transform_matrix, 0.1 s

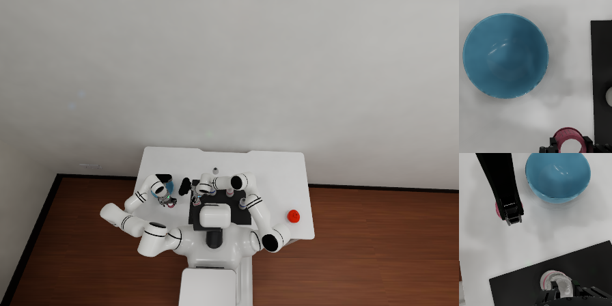R 280 155 158, 8 29 -95, 97 -25 0, 22. L 243 294 152, 0 0 -100, 0 -100 0, 38. Camera -120 -47 1480, 47 0 -88, 1 -100 1
right matrix: 0.243 0.967 0.077 0.280 0.922 -0.255 0.290 0.155 0.300 0.000 -0.954 0.158; gripper: 0.022
left matrix: 1.000 0.003 -0.001 0.243 0.003 -1.000 0.002 0.294 -0.001 -0.002 -1.000 0.152; gripper: 0.038

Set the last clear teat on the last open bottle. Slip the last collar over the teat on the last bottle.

right matrix: 0.243 0.967 0.082 0.280 0.923 -0.256 0.286 0.154 0.298 0.006 -0.955 0.148; gripper: 0.000
left matrix: 1.000 0.002 0.001 0.243 0.002 -1.000 0.002 0.294 0.001 -0.002 -1.000 0.152; gripper: 0.000
